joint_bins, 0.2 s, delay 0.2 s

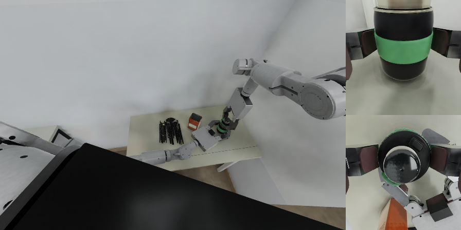R joints 4 113 64 25 -151 -71 -95, 619 -225 118, 0 -1 -100, -97 -24 0, 56. L joints -92 -113 143 -54 -58 -19 65, 620 -228 59, 75 -64 -15, -65 -76 0, 74. Torso joints 342. Base. Head 18 53. Camera 59 19 833, 58 18 -80, 29 -96 -1

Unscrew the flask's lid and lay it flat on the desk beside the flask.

129 128 128 128 128 128 128 87 128 128 128 128 128 128 128 137 128 128 128 128 128 128
